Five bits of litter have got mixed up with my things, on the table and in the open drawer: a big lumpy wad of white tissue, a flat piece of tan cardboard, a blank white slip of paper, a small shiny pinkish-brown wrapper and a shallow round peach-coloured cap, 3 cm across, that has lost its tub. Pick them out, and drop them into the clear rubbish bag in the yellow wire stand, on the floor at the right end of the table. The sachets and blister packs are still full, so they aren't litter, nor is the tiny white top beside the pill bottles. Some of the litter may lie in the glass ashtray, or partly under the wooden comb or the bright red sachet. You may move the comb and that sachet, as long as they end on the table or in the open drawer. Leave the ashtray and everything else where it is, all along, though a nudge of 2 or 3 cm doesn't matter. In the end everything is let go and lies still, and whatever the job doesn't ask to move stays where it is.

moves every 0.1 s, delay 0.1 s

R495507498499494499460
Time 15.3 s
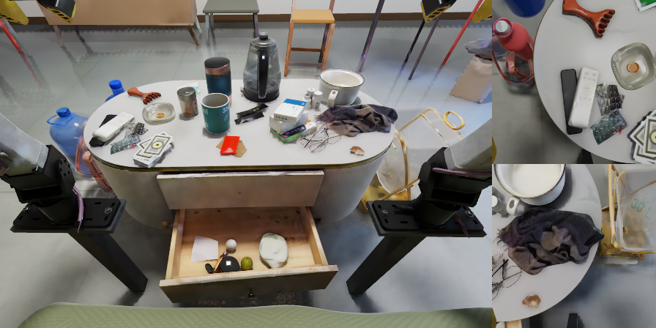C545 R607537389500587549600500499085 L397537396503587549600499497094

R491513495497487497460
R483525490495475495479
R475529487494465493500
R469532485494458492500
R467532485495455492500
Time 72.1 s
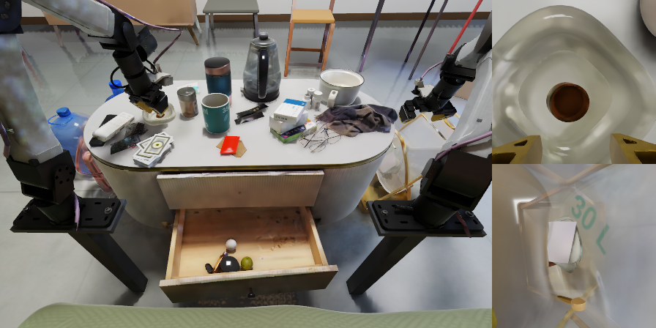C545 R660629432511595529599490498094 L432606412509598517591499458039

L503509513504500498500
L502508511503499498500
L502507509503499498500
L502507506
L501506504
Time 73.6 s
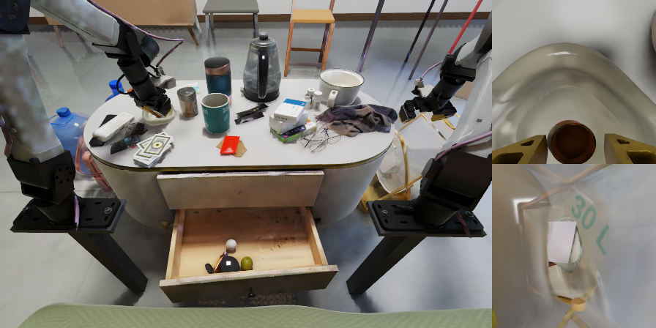C545 R660629432511595529599490498094 L433609415510597522591500458030

L499501497499500500495
L499500498499499500492
L499500498499499500495
L499500498499500500495
L499500498499500500506
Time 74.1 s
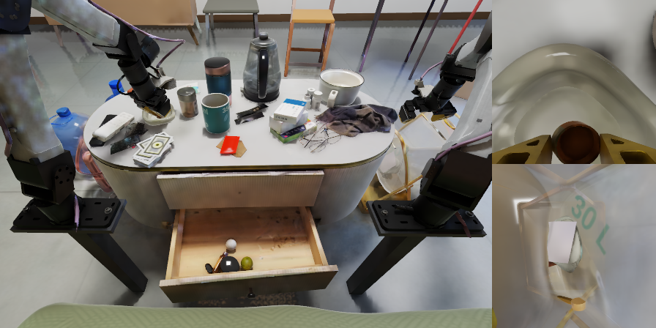C545 R660629432511595529599490498094 L433610415510597522591500458027

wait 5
L499492499
L499484499
L500465499
L500447501
L512424502505499499500
L523408501508499498500
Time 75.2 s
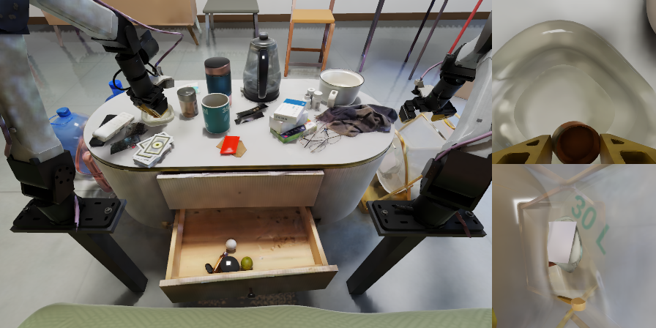C545 R660629432511595529599490498094 L432602412509599514591498458027

L546421488508496498500
L565441473507494499500
L575468461504491499500
L577480462505488499500
L576481470508484498500
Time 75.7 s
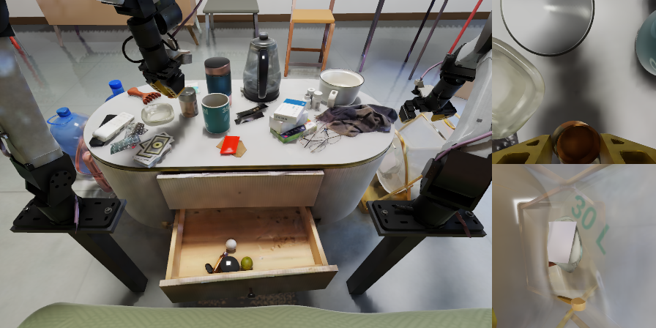C545 R660629432511595529599490498094 L456585399508599515590499457027

L579481475510483497500
L581485476509482496500
L581488475508483496500
L580488474508483496500
L580487473508483496500
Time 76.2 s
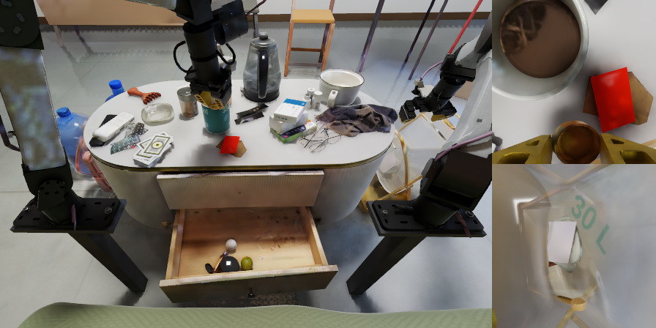C545 R660629432511595529599490498094 L492584382505598520595502467027

L570492475508484496500
L560497477507485496500
L539510486506488497500
L526520494506490497500
L514528501506493497500
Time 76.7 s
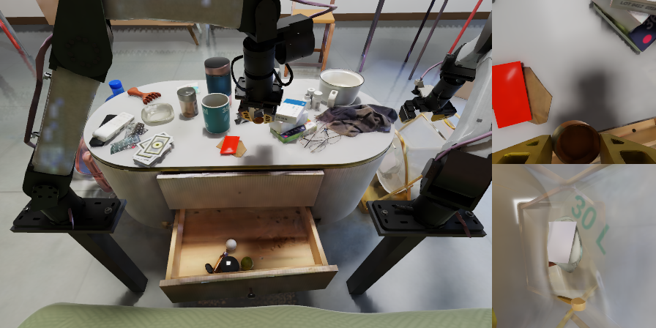C545 R660629432511595529599490498094 L510589372502597523597503477027

L512533505506495495500
L514536507506497494500
L517535508506498493500
L520525509507499492500
L520517509507499492500
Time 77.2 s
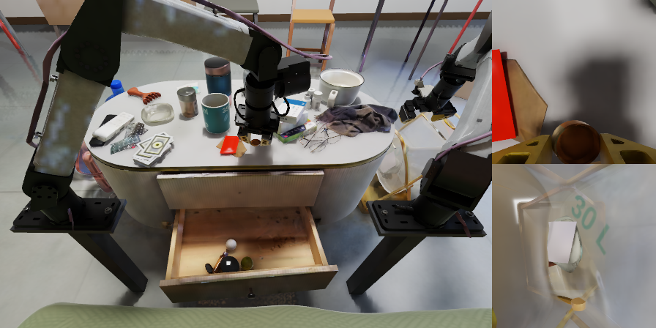C545 R660629432511595529599490498094 L508605372498597522598506480027

L519506509507499492500
L518501508507499492500
L516499507506499493500
L514498507506499494500
L513497506505499495518
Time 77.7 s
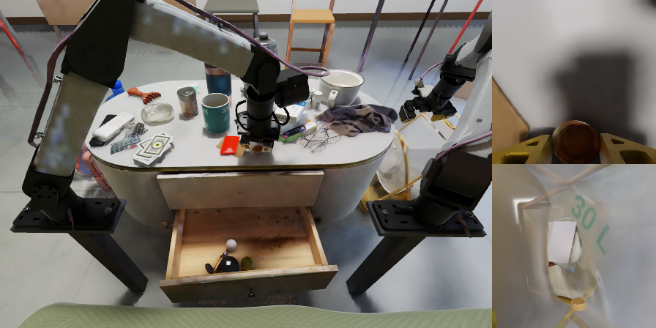C545 R660629432511595529599490498094 L510609373501597524598504480027

L512496506505499495518
L511496505505499496512
L511496505505499496500
L511496505505499496500
L510496505504499496500
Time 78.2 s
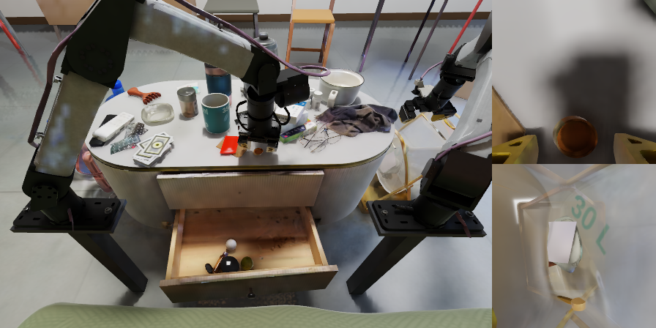C545 R660629432511595529599490498094 L510609373502597525598503481044

L508497503503500497500
L506497501502500498500
L504498500
L503498500
L502498500
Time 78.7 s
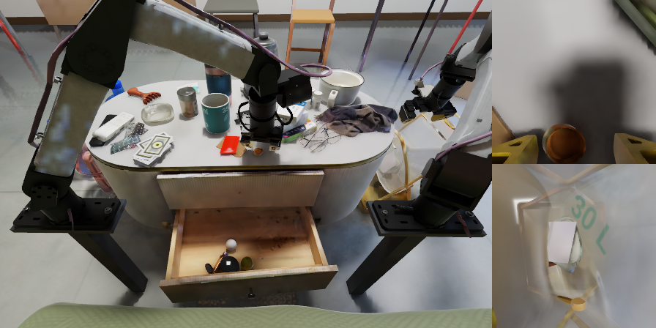C545 R660629432511595529599490498094 L512608374504596528598501481044

L502498501
L501498501
hold
hold
hold
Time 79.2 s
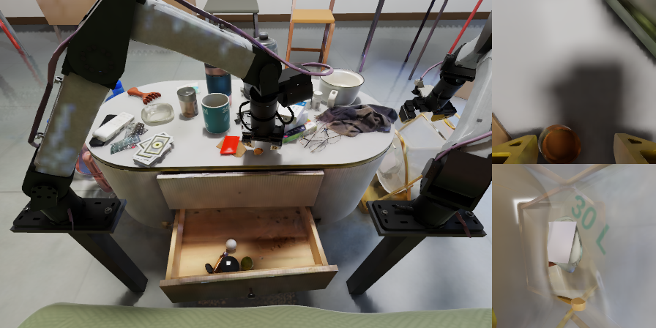C545 R660629432511595529599490498094 L513608374505596528598500482044

hold
L499493500
L499486500
L494473500500500500515
L488464499501499500515
L467470499506496500509
L452471500511492498500
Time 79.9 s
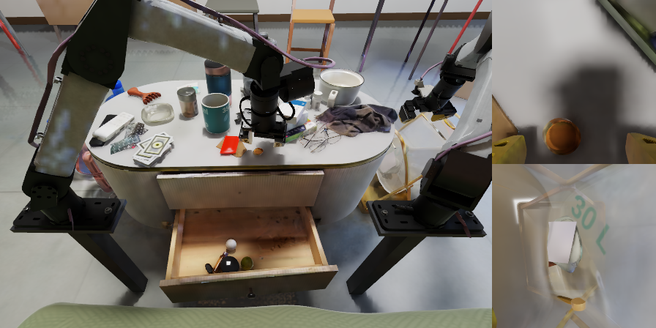C545 R660629432511595529599490498094 L511604374503596529598502482058

L446479501514491496500
L456486505515491494500
L474491507513493493500
L484493507510494494500
L494491506507496494500
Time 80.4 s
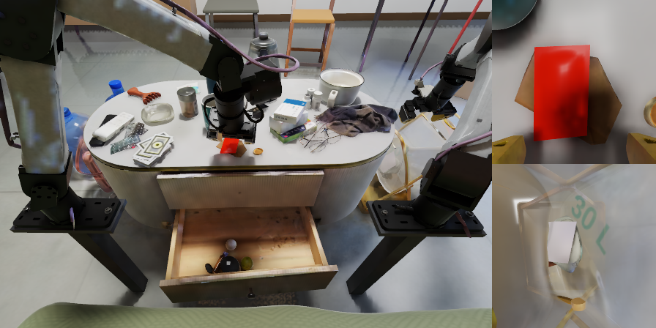C545 R660629432511595529599490498094 L492601373499592540599505491059

L497490505505497494500
L499489503504498495500
L498490502503499496500
L498490502503499497500
L497491501502500497500
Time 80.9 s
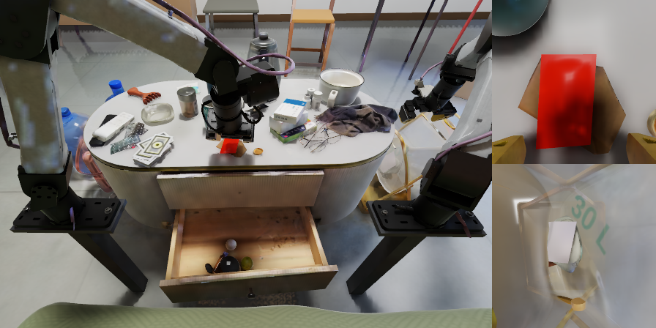C545 R660629432511595529599490498094 L492601374501590543600503493059

L498492501502500498500
L498495500
hold
hold
hold
